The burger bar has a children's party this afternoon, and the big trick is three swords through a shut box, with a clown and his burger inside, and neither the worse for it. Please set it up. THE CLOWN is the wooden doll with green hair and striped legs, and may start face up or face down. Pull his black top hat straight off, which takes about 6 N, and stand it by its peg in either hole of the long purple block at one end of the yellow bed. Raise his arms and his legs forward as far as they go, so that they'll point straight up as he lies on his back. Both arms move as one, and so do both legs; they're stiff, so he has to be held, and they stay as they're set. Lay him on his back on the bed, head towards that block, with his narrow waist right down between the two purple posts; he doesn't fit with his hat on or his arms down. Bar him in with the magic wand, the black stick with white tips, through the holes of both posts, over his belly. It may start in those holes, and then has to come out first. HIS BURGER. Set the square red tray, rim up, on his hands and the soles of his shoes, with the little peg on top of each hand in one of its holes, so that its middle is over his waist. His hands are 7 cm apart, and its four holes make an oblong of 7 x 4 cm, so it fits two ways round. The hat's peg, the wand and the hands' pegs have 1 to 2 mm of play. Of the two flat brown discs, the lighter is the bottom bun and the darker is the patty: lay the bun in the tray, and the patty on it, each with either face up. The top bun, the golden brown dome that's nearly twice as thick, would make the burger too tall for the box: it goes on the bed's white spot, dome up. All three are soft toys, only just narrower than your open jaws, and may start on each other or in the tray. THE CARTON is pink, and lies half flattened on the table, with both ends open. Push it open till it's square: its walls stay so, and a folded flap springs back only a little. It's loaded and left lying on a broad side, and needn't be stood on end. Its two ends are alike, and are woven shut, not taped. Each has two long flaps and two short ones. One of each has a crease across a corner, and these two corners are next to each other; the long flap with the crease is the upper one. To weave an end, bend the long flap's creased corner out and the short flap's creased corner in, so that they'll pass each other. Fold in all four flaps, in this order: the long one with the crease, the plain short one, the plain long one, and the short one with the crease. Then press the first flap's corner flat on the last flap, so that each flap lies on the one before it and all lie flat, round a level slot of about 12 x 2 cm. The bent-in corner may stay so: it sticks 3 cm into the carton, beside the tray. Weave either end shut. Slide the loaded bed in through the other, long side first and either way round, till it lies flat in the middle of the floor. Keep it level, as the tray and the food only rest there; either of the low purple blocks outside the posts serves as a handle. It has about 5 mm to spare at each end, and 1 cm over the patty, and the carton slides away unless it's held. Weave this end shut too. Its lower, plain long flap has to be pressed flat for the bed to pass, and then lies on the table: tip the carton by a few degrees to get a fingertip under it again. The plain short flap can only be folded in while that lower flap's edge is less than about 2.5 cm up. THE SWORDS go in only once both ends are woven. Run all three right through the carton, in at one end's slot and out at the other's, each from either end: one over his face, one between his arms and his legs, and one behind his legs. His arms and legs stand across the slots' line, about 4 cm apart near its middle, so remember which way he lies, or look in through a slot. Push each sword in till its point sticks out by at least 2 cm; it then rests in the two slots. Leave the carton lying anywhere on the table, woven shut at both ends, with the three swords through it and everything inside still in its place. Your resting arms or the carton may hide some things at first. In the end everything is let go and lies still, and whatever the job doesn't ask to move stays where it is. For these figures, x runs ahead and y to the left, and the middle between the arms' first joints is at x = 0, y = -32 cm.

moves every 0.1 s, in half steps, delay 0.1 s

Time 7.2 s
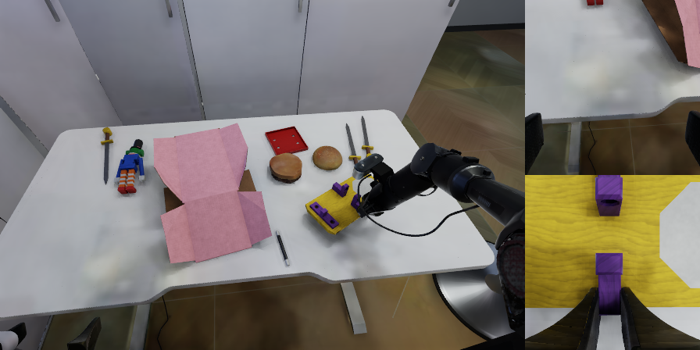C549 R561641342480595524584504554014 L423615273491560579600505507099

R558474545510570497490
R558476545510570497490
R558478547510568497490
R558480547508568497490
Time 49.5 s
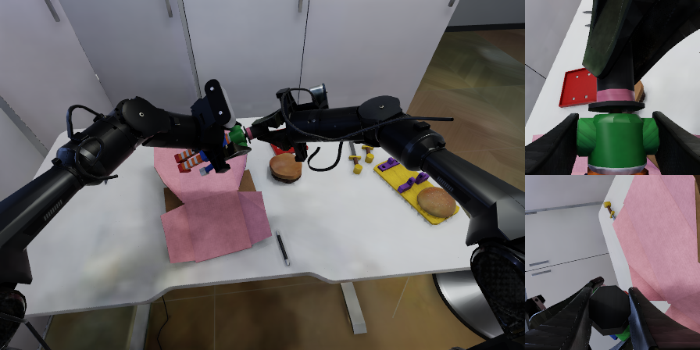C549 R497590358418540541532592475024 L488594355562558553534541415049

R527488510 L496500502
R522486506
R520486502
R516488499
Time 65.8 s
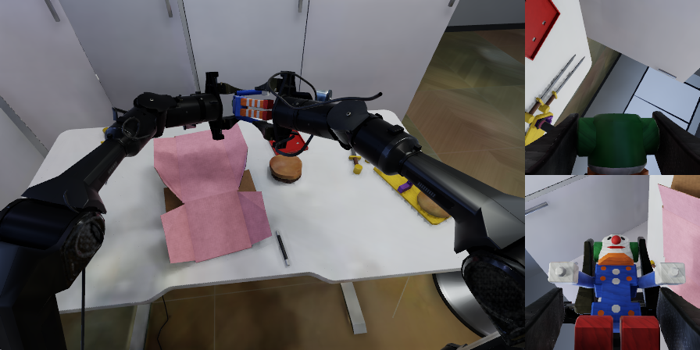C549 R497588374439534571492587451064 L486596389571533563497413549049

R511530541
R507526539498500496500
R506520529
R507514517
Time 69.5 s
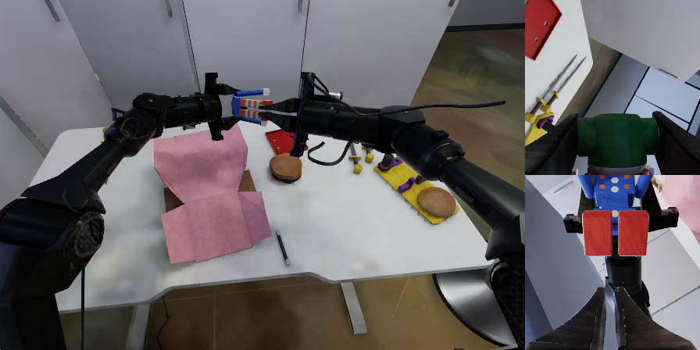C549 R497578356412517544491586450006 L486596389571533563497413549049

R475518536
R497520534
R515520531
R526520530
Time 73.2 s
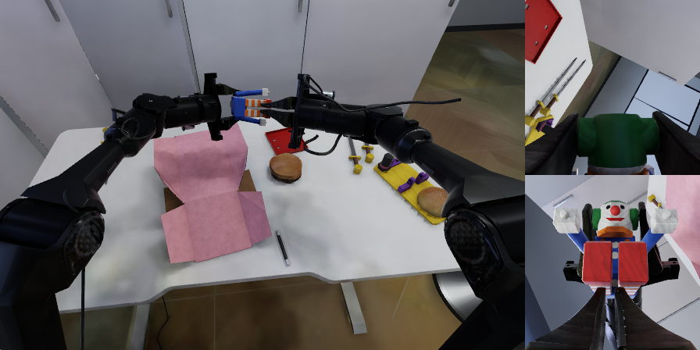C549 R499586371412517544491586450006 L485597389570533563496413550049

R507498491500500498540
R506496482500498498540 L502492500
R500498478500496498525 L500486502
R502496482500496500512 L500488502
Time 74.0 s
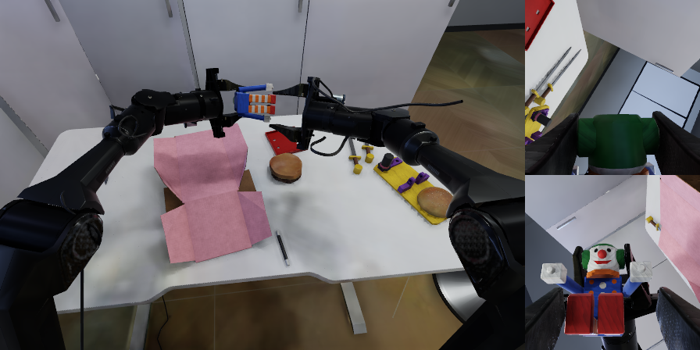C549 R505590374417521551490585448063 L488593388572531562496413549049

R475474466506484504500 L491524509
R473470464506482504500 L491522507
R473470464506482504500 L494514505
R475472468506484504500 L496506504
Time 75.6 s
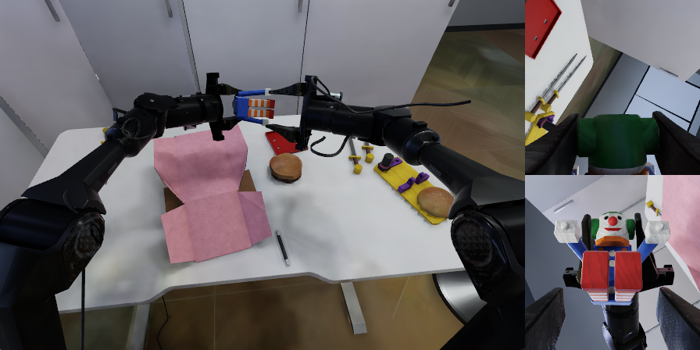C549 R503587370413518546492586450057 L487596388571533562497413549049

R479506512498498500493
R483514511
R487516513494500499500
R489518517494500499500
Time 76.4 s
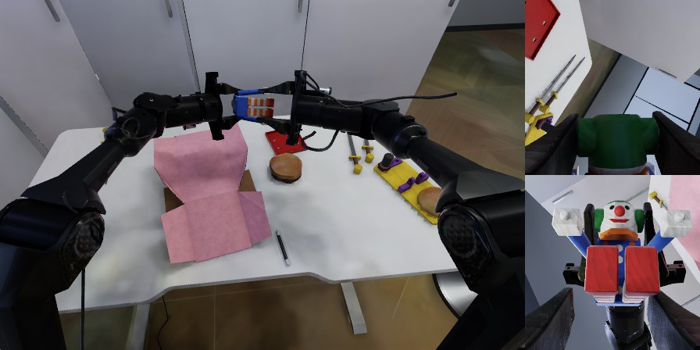C549 R497585372411516542492586450050 L486596389570533563497413549049

R499518512496502498500
R501518510496502496500
R503518510496502496500
R503518510496504496500
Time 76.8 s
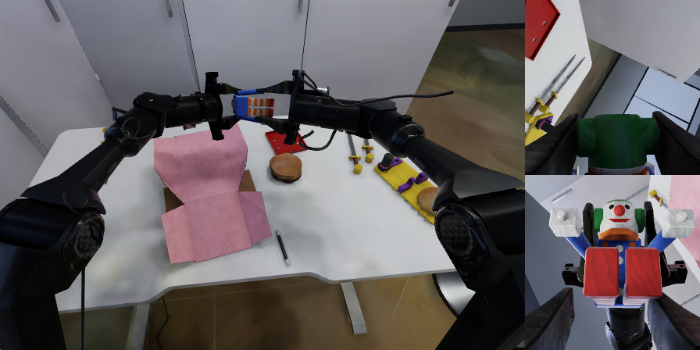C549 R496586372411517542493586450050 L486596389570533563497413549049

R503518508
R503516508
R501514506
R502512504
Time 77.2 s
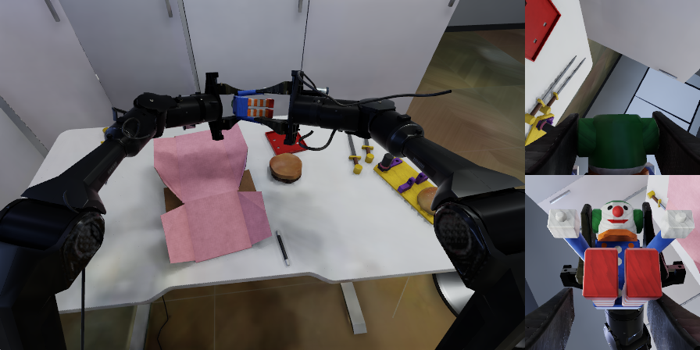C549 R496587373411518542493586449050 L486596389570533563497413549049

R502506502
R500498496
R499496494
R499498494
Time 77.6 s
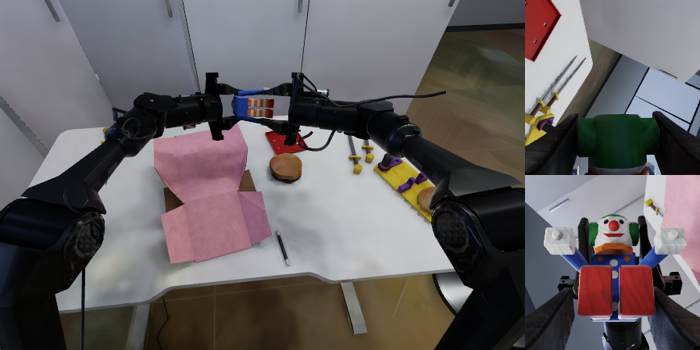C549 R497588374412519544493586449050 L486596389570533563497413549049

R499498494
R499496494
R498494496
R498494496
R498494496
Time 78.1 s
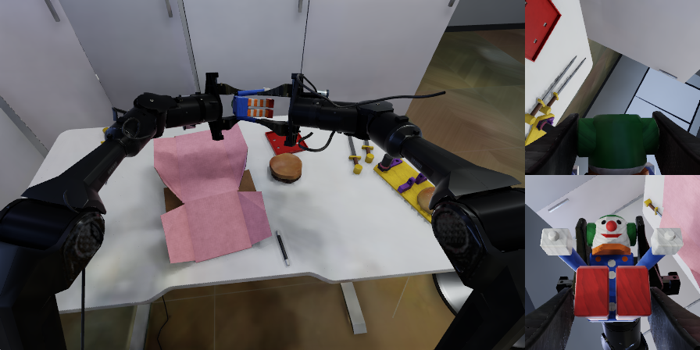C549 R497589374412519544493585449050 L486596389570533563497413549049

R498494496
R500496498
hold
R500498500500500502460
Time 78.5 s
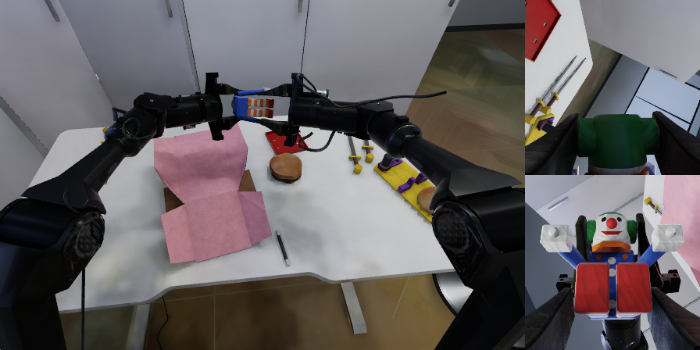C549 R497588374412519543493586449050 L486596389570533563497413549049

R500498500500500502460
R500498500500500500462
R500498500500500500462
R500498500500500500462
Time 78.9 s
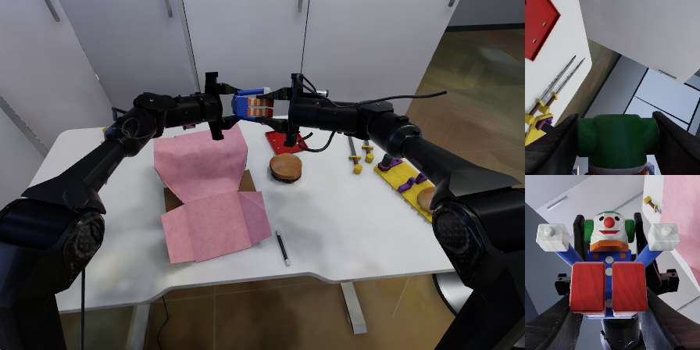C549 R497588373412519543493585448039 L486596389570533563497413549049

hold
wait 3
L500502500500502500522
L500502500500502500522
L500502500500502500518
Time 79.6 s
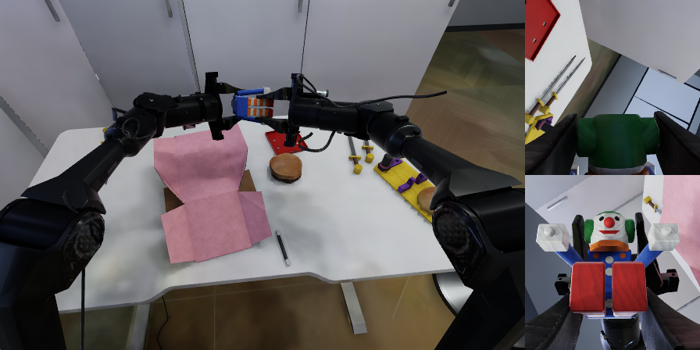C549 R497588373412519543493585448039 L486596389571533563497413549067

hold
hold
hold
hold
L498504502
L498504502
L498504502
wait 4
R522500504508500495490 L483496487
R542504504515502489490 L465488469
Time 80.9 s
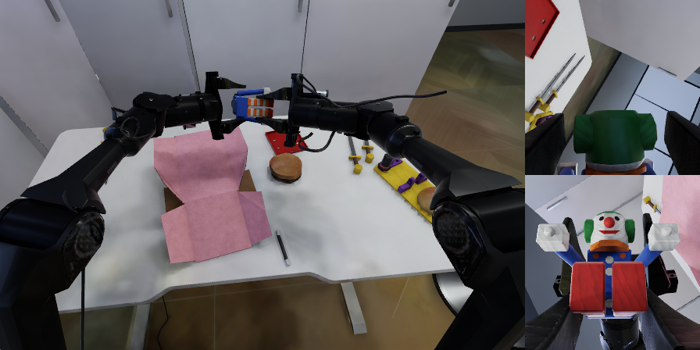C549 R497588373412519543494585448039 L486596389571533562497413549069

R569514516528502474490 L450482454
R588528530537504463490 L442472445502500504500
R599540537542504453490 L439478433505502514500
R603542537544504450490 L436488422506504527500
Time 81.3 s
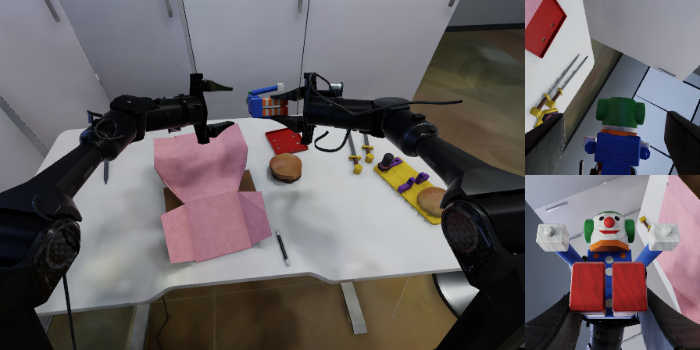C549 R507590376415524547506593464039 L478593382570534563498413549069

R606542533545502446490 L428502408506508543500
R608540531543500445490 L419514395507510557500
R614540530541498443490 L413520388509510565500
R616538528541498441490 L411524386510510567500
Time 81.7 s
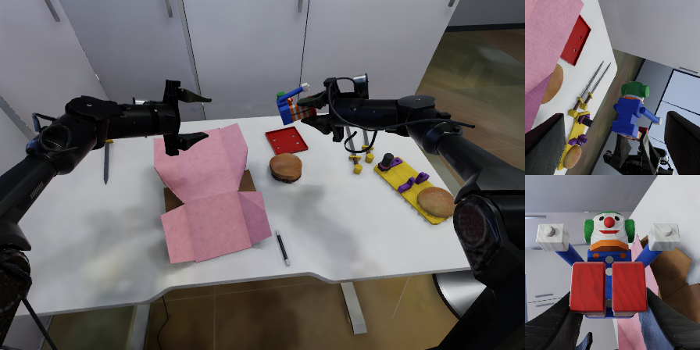C549 R526596381425536555538592490039 L464592365562548562523413545069

R621540522537496441490 L409524386510510569500
R623542520535496439490 L409524386510510569500
R627540515531494438490 L407524388510510569500
R629540513529492438490 L407524388508510567500
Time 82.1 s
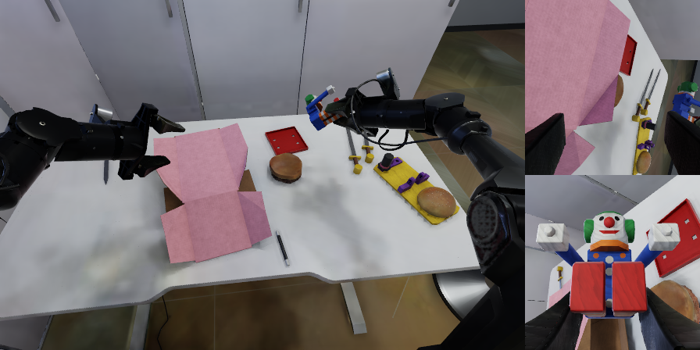C549 R545601384437547562566575511039 L450594346545564562555425537069

R632540507527490436490 L405524388508508567500
R634544501524490436490 L405522388508508567500
R637544496520488435490 L405522390508508569500
R639544492518488435490 L405522390508510569500
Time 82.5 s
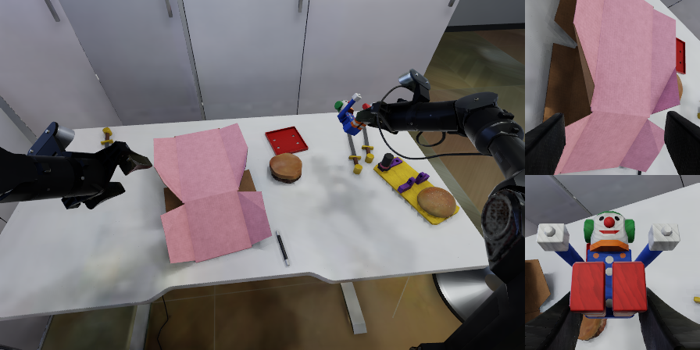C549 R566605384451557566586544525039 L435596328523573564580448530069

R642542484514486433490 L405522390508510569500
R642542478512484433490 L405520388508510567500
R643540472508484434490 L412520398507508563500
R643538466504482434490 L422520407503508556500
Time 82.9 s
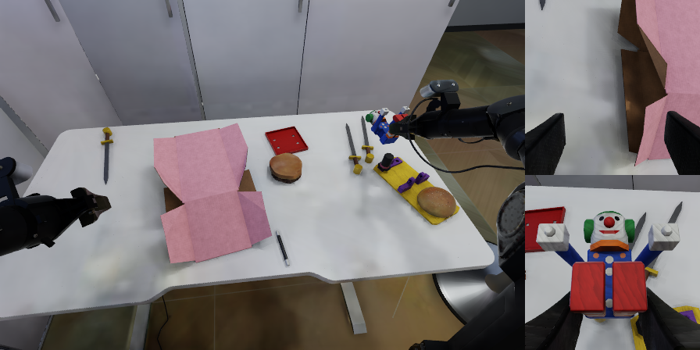C549 R588610380468566568593507537039 L420598310500573568595479523069

R623538466501484444490 L440518429502508544500
R605538469498486454490 L457514444501508534500
R568546482496492472490 L480510470500506518500
R539556491497498486490 L495508488501504508500
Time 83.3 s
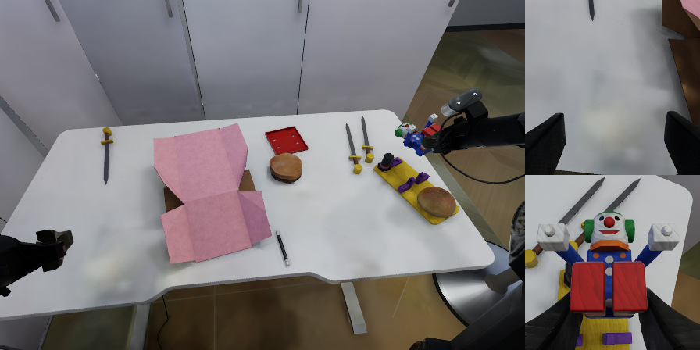C549 R603614375480572566588483545039 L412599300486571569598499521069

R518546498 L500506496
R514536499 L500506498
R512522503500506502490 L502506500
R512516505500506502490 L500506500
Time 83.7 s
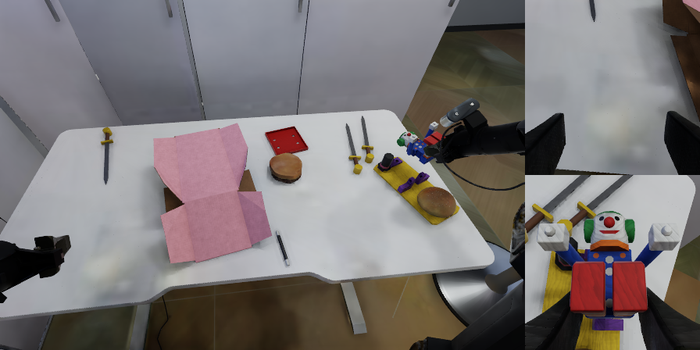C549 R605618374481574565585479549039 L411600299485570570598502519069

R512516503500508504490
R512516503500508504490
R510514503500506504490
R508510503
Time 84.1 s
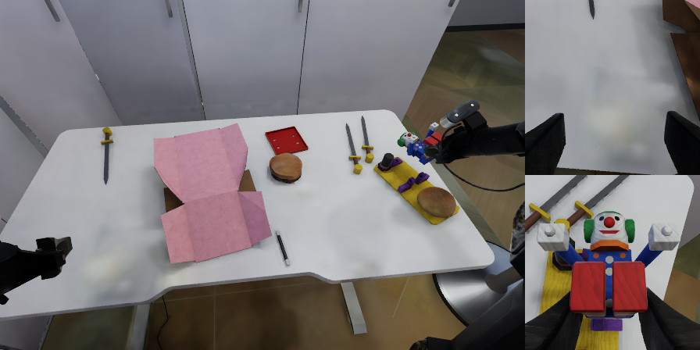C549 R606619374482574565586480547039 L412601298486570569598501519069

R504504500
hold
hold
hold
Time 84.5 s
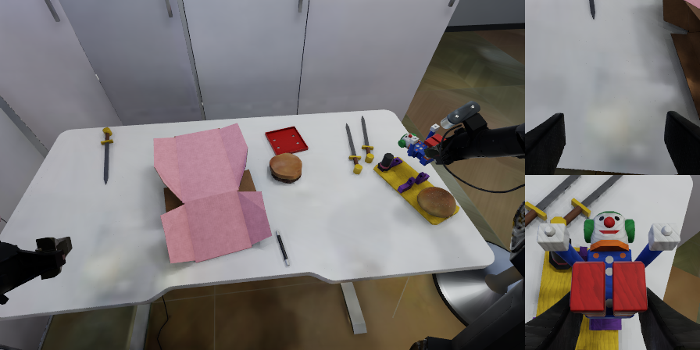C549 R607620374482574565586480546039 L411601299485570570598501519069

hold
R495506486
R492510471500502498490
R491512461
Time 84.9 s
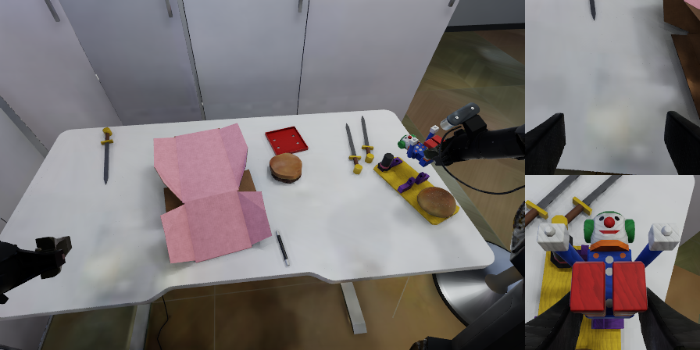C549 R606622373482574564587482546039 L411600299485570570598501519069

R493502463
R494496473
R496496480
R495498484
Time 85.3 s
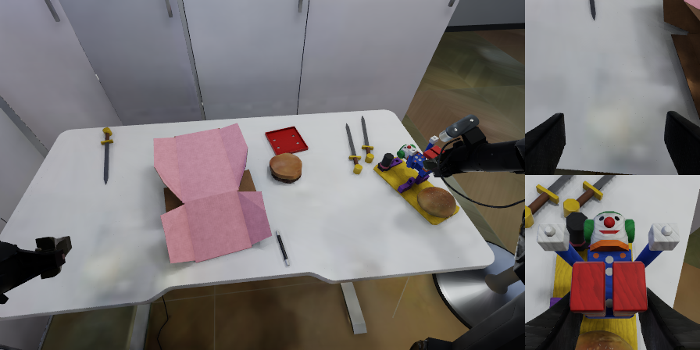C549 R605624367482574564587482545039 L411600299485570570598501519069

R495500486
R497498490
R499500494
R500502496
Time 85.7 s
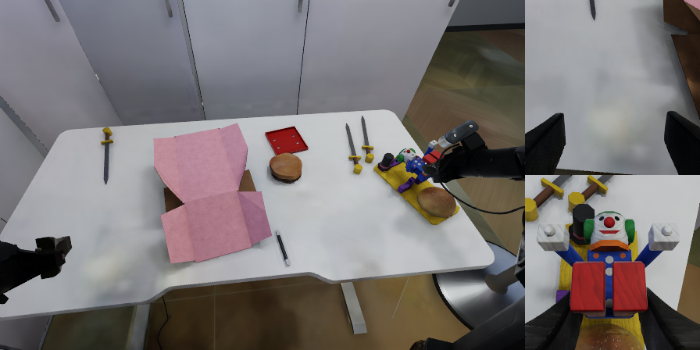C549 R604626365483574565587481545039 L411600299485570570598501519069

R500502498
hold
R498496500
R498494500
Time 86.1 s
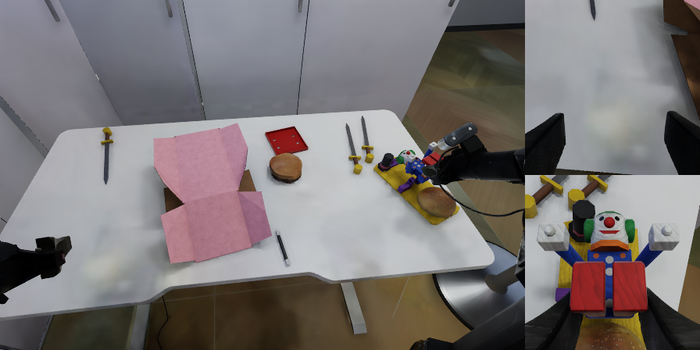C549 R605627365483574565587481545038 L411600299485570570598501519069

R498494500
R498494500
R498494500
R498494500
R498494500
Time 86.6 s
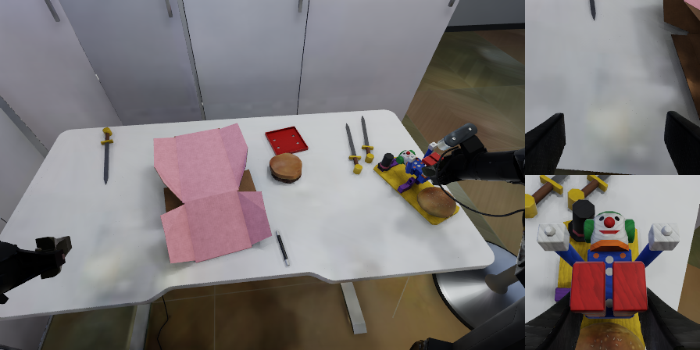C549 R605627365483574565587480545038 L411600299485570570598501519069

R498496500
hold
hold
hold
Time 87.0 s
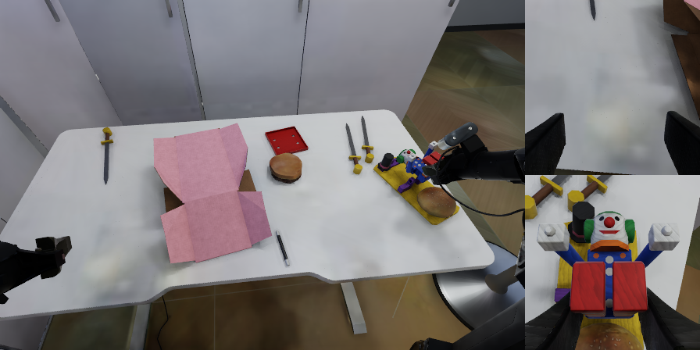C549 R604626365483574565587480545038 L411600299485570570598501519069

hold
R498504500
R500506500
R500510500
R500512500
R502512500
R502514500
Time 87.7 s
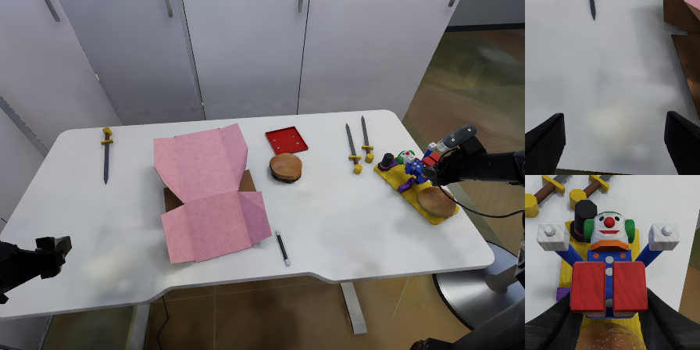C549 R604627365483574566587480545038 L411600299485570570598501519069

R502510500
R502510500
R500508500
R498508500
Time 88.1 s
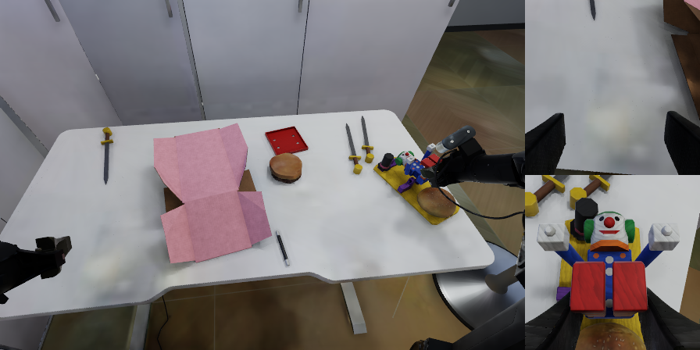C549 R604628365483573566587479545038 L411600299485570570598501519069

R496506500
R494504499
R496504500
hold
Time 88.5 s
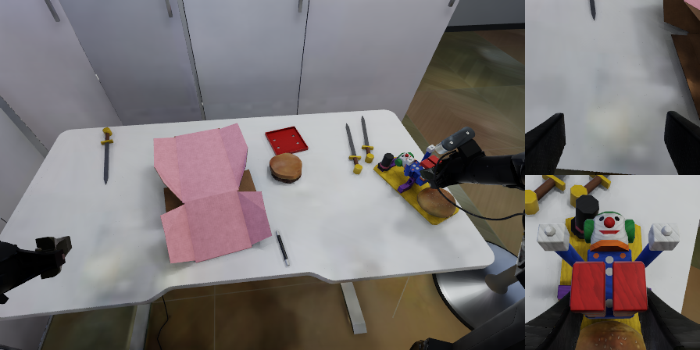C549 R604629364483574566587480545038 L411600299485570570598501519069

R500504502498500504490
R502506502495500508490
R504506504493500511490
R505508506491500513490
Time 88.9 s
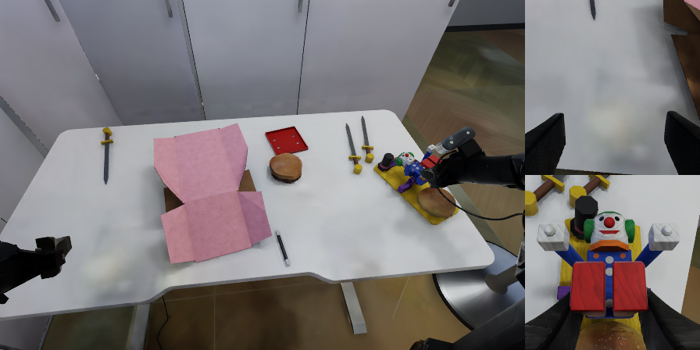C549 R604628365483573566588481544038 L411600299485570570598501519069

R508512503491498515490
R508514501489498515490
R508514501489498515490
R508514501489498515490
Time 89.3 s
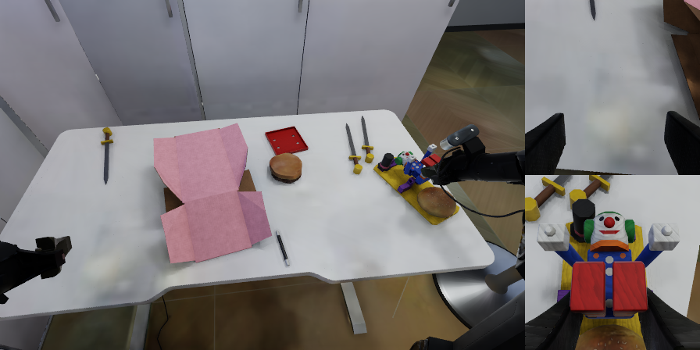C549 R605629366477574563589490545038 L411600299485570570598501519069

R508516501489498515490
R508516501489498515490
R504514500491498511490
R502514498493498507490
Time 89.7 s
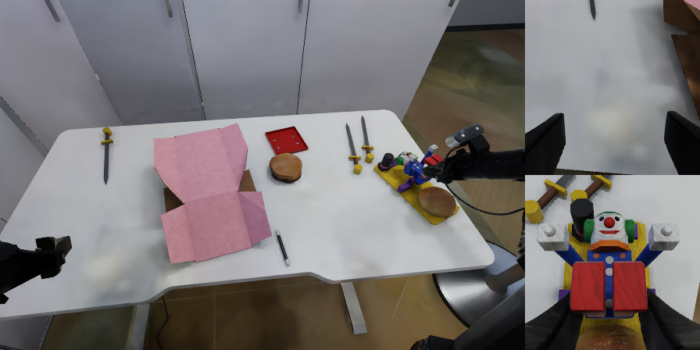C549 R606629366472574561589497545038 L411600299485570570598501519069

R502514498
R500512498
R500512498
R500508498
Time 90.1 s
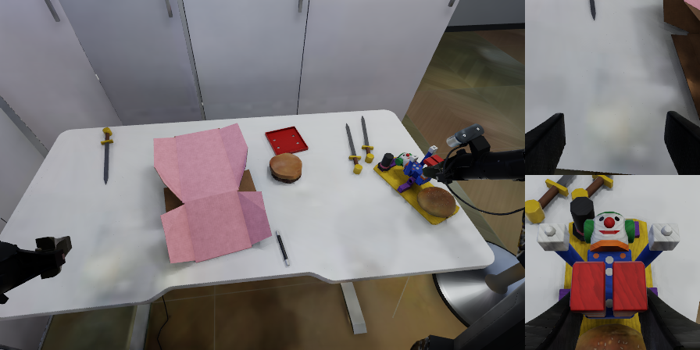C549 R606630366470575560589499545038 L411600299485570570598501519069

hold
hold
hold
R502512500
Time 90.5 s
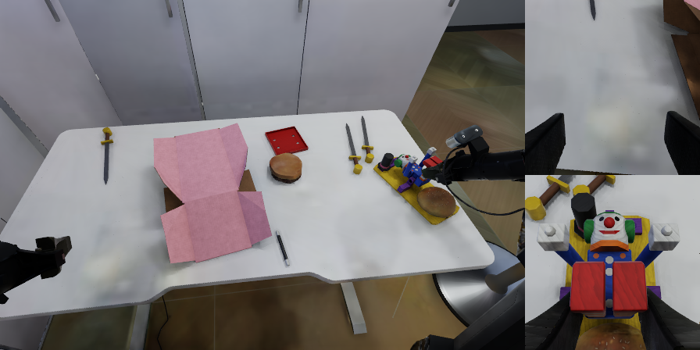C549 R606631366469575558589500546038 L411600299485570570598501519069

R502520500
R502522500
R502522500
R502522502
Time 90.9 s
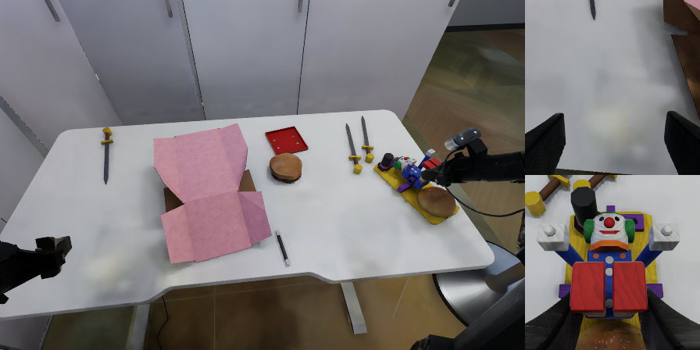C549 R606633366469576558588501547038 L411600299485570570598501519069

R502524502
R502524502
R500522502
R500522502
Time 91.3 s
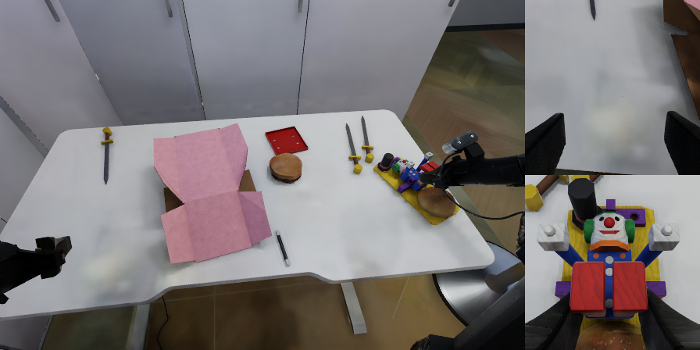C549 R606636366469576557588501547038 L411600299485570570598501519069

R502516502
R502512502
R500508500
R500506500
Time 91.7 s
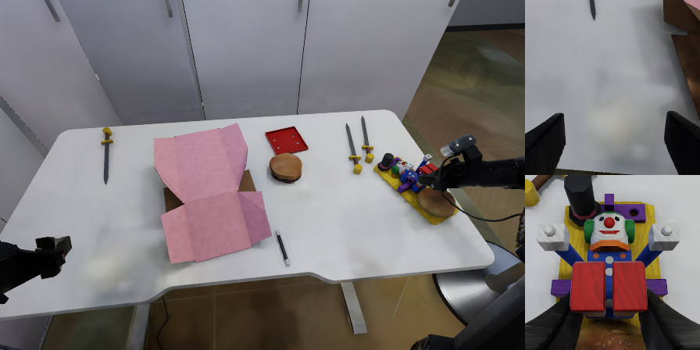C549 R606638366469576558588501547038 L411600299485570570598501519069

R500506500
hold
R500502502500502498516
R500500500500502498516
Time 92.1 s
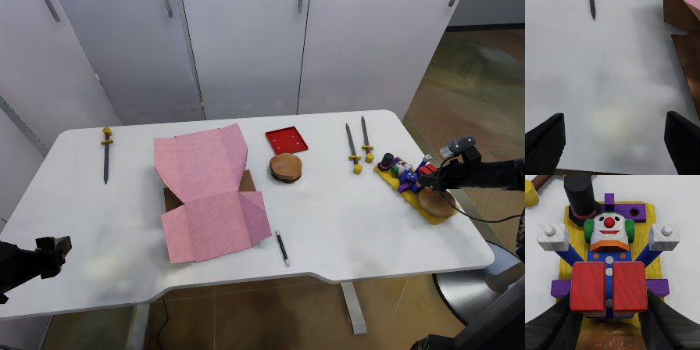C549 R606638366469575558589501546039 L411600299485570570598501519069

R498500500500500500514
hold
R498498500
hold
